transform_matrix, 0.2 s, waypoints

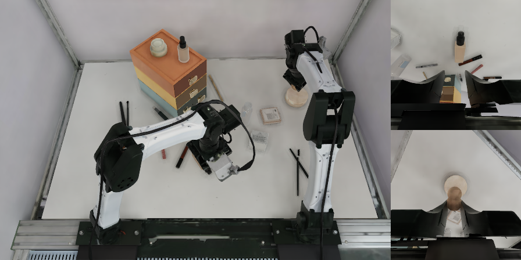R 515 -349 110, 34 -46 -82, -81 -59 -1, 31. L 260 6 101, 7 -2 -100, -53 85 -5, 55. Camera -173 7 949, 51 3 -86, 0 -100 -3
right matrix: 0.484 -0.805 0.342 0.515 -0.663 -0.593 -0.457 -0.349 0.571 -0.006 -0.821 0.110; gripper: 0.031
left matrix: -0.844 -0.531 0.067 0.260 -0.534 0.845 -0.020 0.006 -0.046 -0.053 -0.998 0.101; gripper: 0.055

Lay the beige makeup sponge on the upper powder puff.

right matrix: 0.484 -0.807 0.338 0.514 -0.664 -0.590 -0.458 -0.351 0.570 -0.003 -0.822 0.108; gripper: 0.029
left matrix: -0.860 -0.507 0.056 0.253 -0.505 0.862 0.040 0.013 -0.068 0.006 -0.998 0.097; gripper: 0.054
